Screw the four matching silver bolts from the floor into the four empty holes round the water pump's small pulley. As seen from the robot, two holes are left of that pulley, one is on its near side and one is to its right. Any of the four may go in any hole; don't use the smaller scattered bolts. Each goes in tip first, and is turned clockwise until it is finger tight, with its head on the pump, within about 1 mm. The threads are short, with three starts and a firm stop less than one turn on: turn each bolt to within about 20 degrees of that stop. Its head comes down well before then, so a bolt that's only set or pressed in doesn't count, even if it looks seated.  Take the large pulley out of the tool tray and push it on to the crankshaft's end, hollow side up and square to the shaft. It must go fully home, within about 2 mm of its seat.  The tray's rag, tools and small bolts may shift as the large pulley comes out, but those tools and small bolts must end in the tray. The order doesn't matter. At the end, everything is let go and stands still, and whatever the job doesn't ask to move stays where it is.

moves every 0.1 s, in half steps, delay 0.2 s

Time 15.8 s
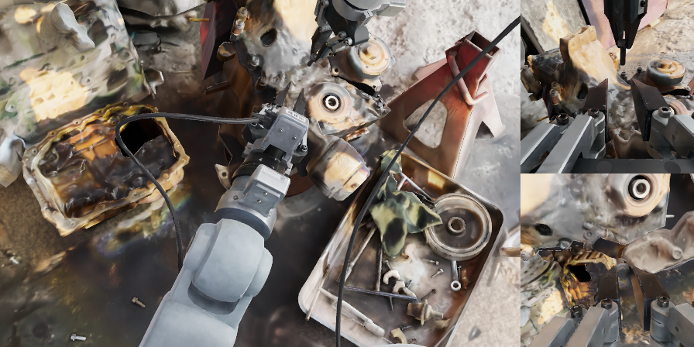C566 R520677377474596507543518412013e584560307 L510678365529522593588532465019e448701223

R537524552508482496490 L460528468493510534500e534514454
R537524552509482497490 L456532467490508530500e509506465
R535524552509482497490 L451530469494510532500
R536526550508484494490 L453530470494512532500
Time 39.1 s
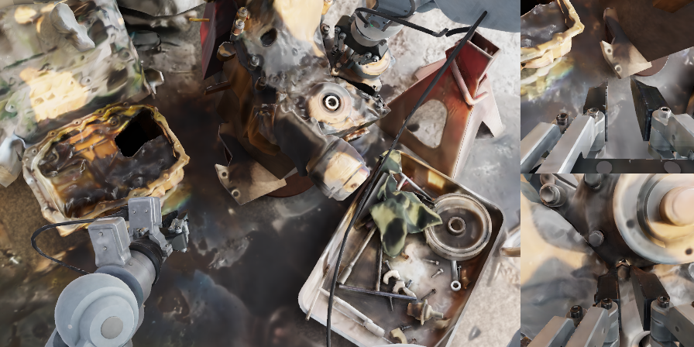C566 R533712397480596517580526446013e572578322 L464725331520571567596471502019e409686201

R498504499482586517490 L463564477475480494500e485492512
R498504499482584517490 L463562479477480494500
R498504499482584517490 L468562477475480494500
R496504499482584517490 L466562476474478496500e490494518
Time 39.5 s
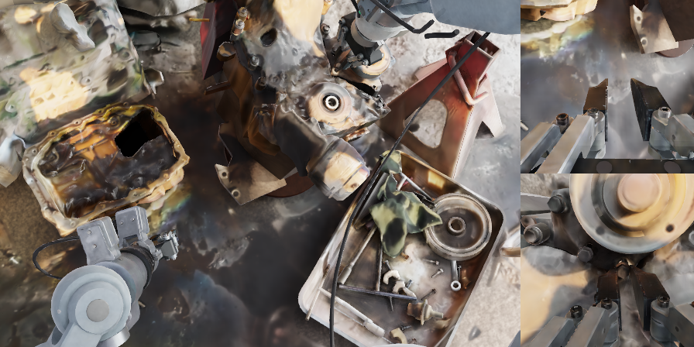C566 R533713397480596518538524411013e576579322 L458738326517582555592467521019e409686202

R498502499480584516490e515512501 L466562476476476496500e480488523
R498500499480584516490e516512501 L461562479477478499500
R497498501482584515490 L468564477475478498500
R496498501482586517490 L468562477475476498500e493496527
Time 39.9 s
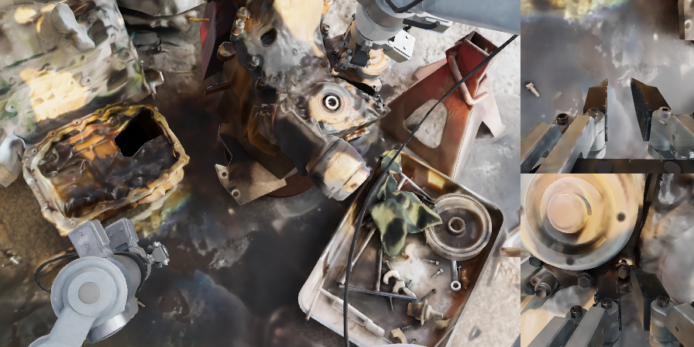C566 R533713397479596517474511404013e580582322 L452751320512590542585469542019e408686206

R497498501482584517490 L466560480477476499500e486490529
R497498501482584517490e498500499 L459562478476478503500
R497496501482584515490e485490501 L468564477477476501500
R499496502483586513490 L470564477478474501500
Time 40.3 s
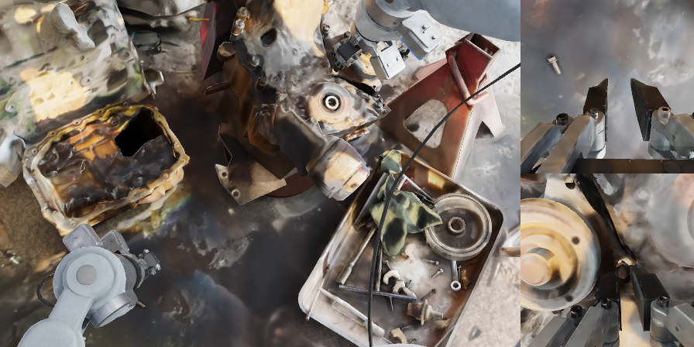C566 R533714397479596517421493440013e585586322 L446763315508596527576477560019e408686210

R497498501483578513490 L467558479480476504500e503500528
R499498504487564513490 L472548482482480503500e497496528
R499498504490550511490 L475538487486486504500
R499498502494528506490 L485522493493492502500
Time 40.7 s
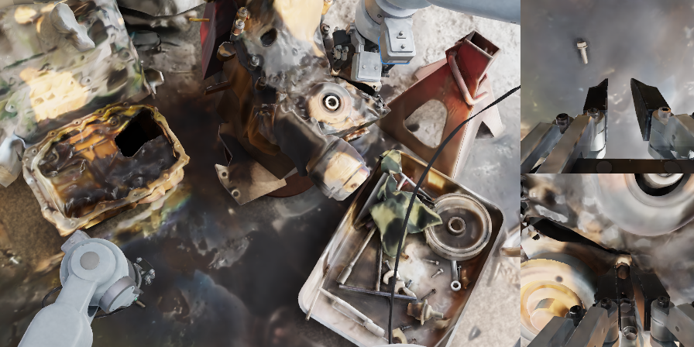C566 R533713397480596517402480497013e583585323 L441775310504599513565488575019e411688215

R499498504499508502490 L491518495494494500500
R499498504 L489518494493492502500
L489518494493490502500e494494517
R501498504 L492514497496492501500e488490517
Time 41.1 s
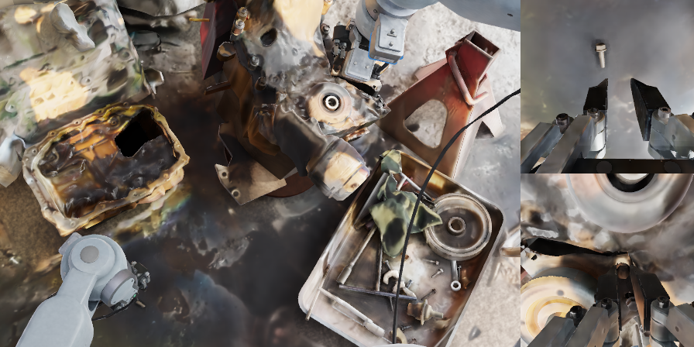C566 R533713397479596516404477514013e584585323 L438780307502600506560494580019e411688217

R501498504 L488514498495496503500
L491514497495496503500
L492512497496494501500
L492512497496494501500
